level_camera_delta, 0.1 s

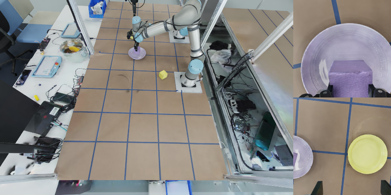R -94 699 1375, -5 100 2, -10 -3 99, 88. L -60 931 1137, 0 100 0, 21 0 98, 49. Camera 1013, 4 87 50, 100 -5 0

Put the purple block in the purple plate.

R500500500 L500509501500500500460
